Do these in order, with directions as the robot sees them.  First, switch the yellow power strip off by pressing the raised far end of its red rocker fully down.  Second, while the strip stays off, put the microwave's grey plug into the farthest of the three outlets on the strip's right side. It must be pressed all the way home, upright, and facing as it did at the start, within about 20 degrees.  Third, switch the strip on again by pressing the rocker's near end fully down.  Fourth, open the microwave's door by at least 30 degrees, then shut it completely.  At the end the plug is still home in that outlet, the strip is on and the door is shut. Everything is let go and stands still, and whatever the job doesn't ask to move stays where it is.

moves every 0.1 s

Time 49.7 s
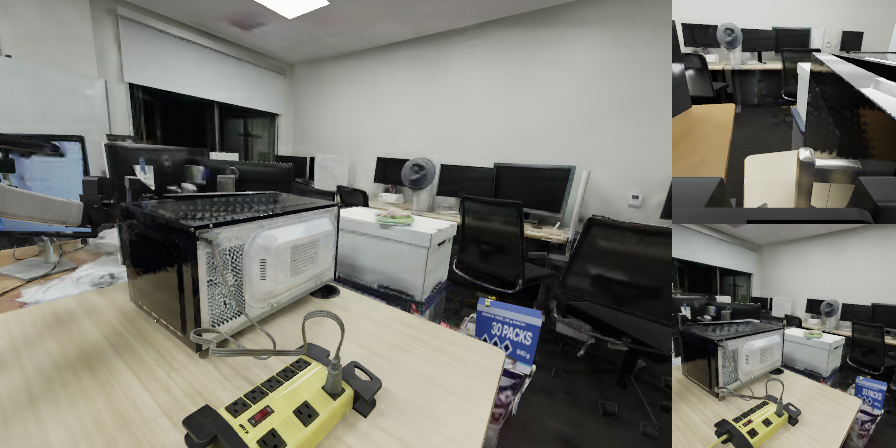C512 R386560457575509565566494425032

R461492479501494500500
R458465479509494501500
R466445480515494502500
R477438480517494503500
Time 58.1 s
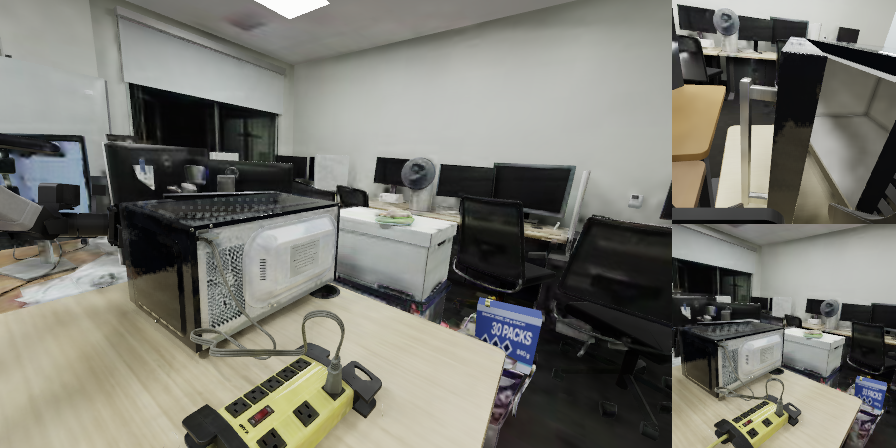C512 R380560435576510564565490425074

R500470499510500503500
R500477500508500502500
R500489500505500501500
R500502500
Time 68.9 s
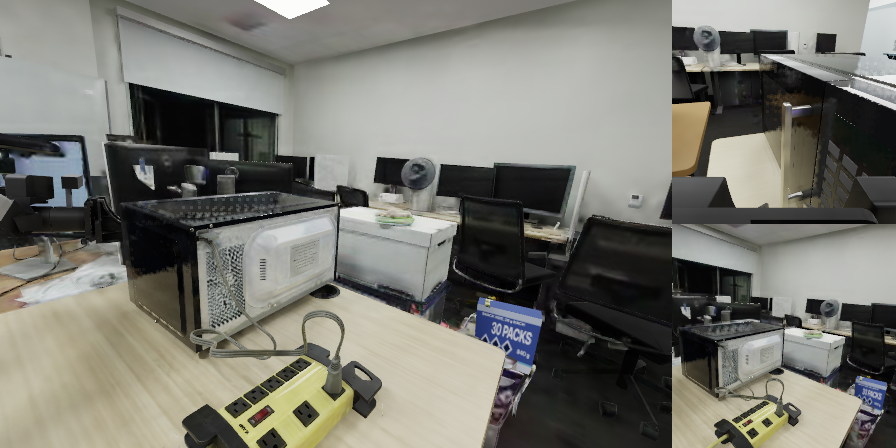C512 R380554422581506558558497419030

hold
hold
hold
hold
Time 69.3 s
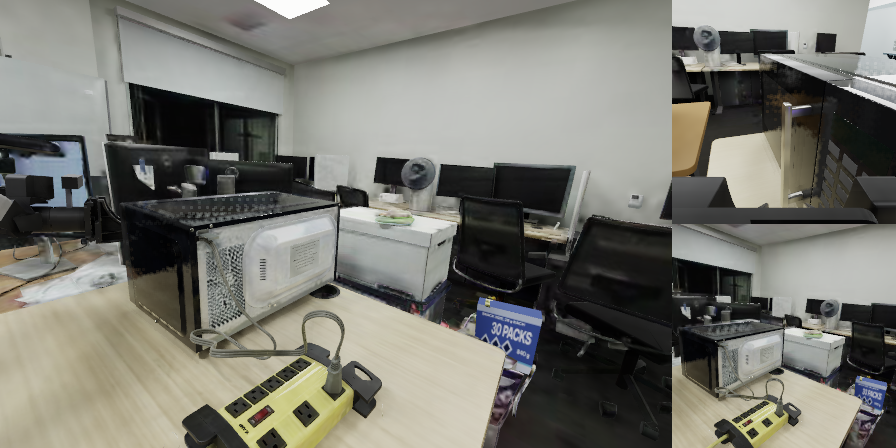C512 R380554422581506558558497419030

done
